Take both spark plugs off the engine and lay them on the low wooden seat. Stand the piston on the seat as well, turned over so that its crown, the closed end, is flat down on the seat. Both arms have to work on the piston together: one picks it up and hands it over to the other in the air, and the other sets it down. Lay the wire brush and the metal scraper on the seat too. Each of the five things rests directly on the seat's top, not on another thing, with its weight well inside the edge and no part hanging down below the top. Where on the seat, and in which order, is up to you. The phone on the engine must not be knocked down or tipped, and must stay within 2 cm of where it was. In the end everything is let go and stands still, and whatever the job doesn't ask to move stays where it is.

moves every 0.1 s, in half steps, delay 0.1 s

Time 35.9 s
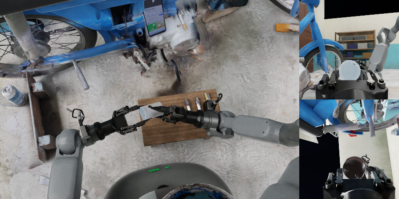C574 R496774318404473510472595489049e622726282 L497773317593486533534500406049e425762204

R500500502502498500460
hold
hold
hold
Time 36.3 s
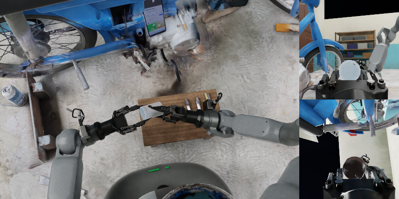C574 R496774318404473510472595489049e621726283 L497773317593486533534500406049e425762204

hold
L500500498500500500528
L500500498500500500528
L483494494500500500525
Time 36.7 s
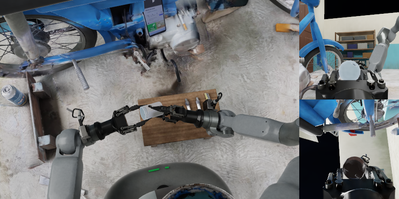C574 R496774318404473509472596490049e621726283 L497772317593486533534500406059e425761204

L463492488500498500509e455476489
R502504500503500490490 L434490476499500506500e430460478
R506508503506500481490 L422494461497502512500
R517508510512502465490 L408502443495506526500
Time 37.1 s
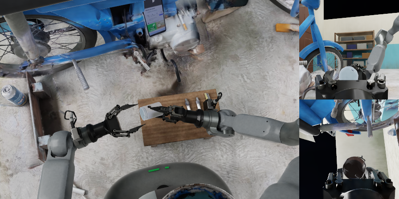C574 R496776318403478509477597491049e623724283 L489770313594487533533500406076e416756201

R523514511517500456490 L404514428493510540500
R531510514520500450490 L413516432495510544500e394392460
R531514514521500444490 L429514437496510538500e407390467
R531512512523500442490 L451512452497508528500
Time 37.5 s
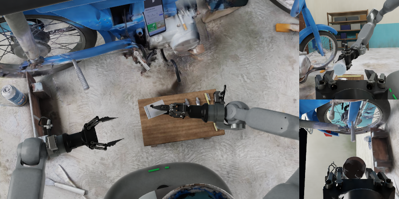C574 R501781321401512509512599503049e632711280 L471772300596512527527504404076e400741193

R529510511523500444490e540450466 L465510468498504520500
R527512509523500444490e527466473 L482506484499502510500
R523508513523500444490 L490504497e477468503
R510510515523498444490 L496504500e477470507
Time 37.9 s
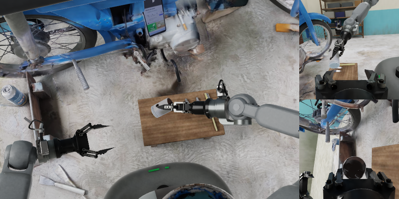C574 R508788325416552514553583518049e638701277 L465773295594523523523505403076e392730190

R503518512523498444490 L496504502
R489526511523496444490 L496504502
R481534508521496444490e431526575 L496502504
R473538511521496444490e408540584 L496502504e487480505
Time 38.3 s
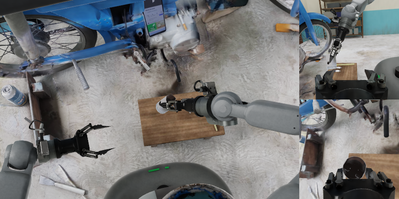C574 R512794330445580525583548528049e632699285 L465773294594523523523505403076e389727191

R466538512520496446490 L496502504e485478506
R466538512517494454490 L494504501
R471538511515494459490 L496502502
R483546508509498473490 L496502504
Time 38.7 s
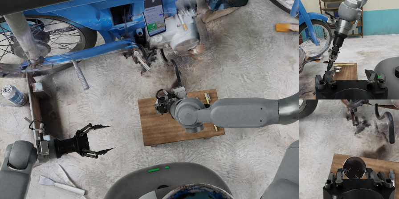C574 R509801332474590535593514532049e614705299 L465773294594523523523505403076e388725192

R484550502506498487490e450540512 L496502504
R498548500503500494490e480538496 L496502502e489484505
R500538498 L496502504e489482505
R500522502 L496502502
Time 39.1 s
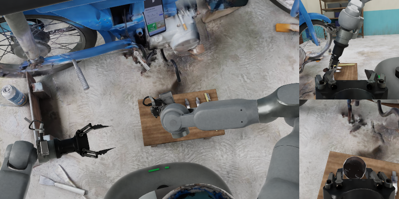C574 R507811334486591540594500534049e603712304 L465773294594523523523505403076e387724193

R500520498 L496502502
R500510500 L496502502
R500504500 L496502502
L496502502
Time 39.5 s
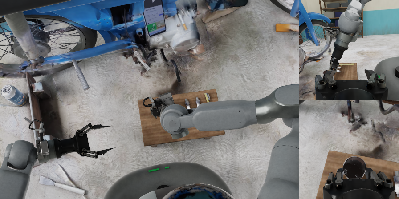C574 R507814334486591540594500534049e602713303 L465773294594523523523505403076e386723193

L496502502
L496502502
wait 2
R500500500500500500526 L483518492499502506500
R500500498500500500526 L468534482499504512500
R503480490500500500523 L442560465497510522492
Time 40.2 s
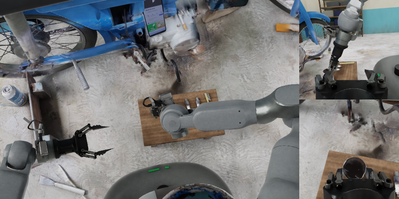C574 R507814334486591540594500534050e602713303 L464774294594524523522506403076e386722193

R506462485500500500507 L423576453499514530492
R515428476 L407590447498516536487
R526408469 L402596442498518538491
R566420483 L400598442498518536489
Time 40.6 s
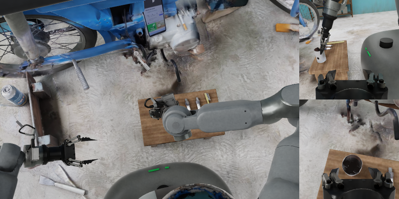C574 R509805330486591540594500533073e607709302 L448791284588546512509509401065e383715194

R605444498e614464437 L402598438498518536493e489474509
R640466512e631468408 L404602441498516536492e491480507
R641474514 L406600443498516536495
R645476519 L412604444496516534493
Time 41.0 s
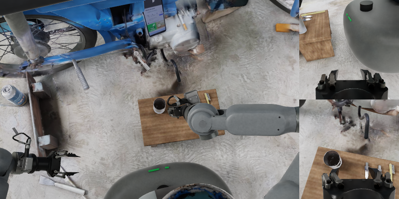C574 R529794330485591540594501535073e626701290 L428811271574568501493508401054e381712195

R645476519 L418606446498516532495
R631480517 L428614447499514530494
R617484514 L434618448499514528500
R585486510 L443610455499512524500
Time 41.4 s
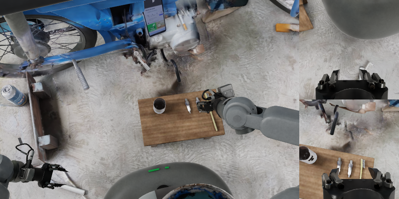C574 R552791333485591540594501535073e643693272 L413831261557582493481505402048e383716195

R564490507 L448600458499508522500
R532494504 L461574471498506516500
R514498504 L476552479499504510500
L487524494501502506500
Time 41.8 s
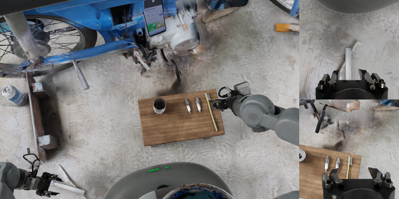C574 R564789334486591540594500534073e648689261 L402852252542590488473500404046e387725194

L496508496
hold
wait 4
L512520501
L522540503
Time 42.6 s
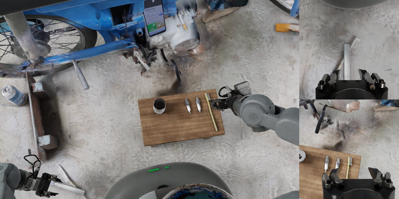C574 R564789334486591540594500534073e648689261 L401854252540591488472500404046e388727195

L528546501498500498492
L522544499500498500492
L516536498500498500491e507514513
L515530494498500500495e502508514
